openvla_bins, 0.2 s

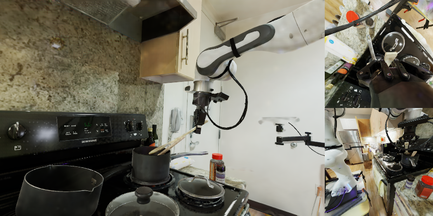R 156 101 733, -12 99 -3, 2 -3 -100, 25. Camera 295, 5 -100 2

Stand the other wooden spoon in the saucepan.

108 139 131 126 132 108 1
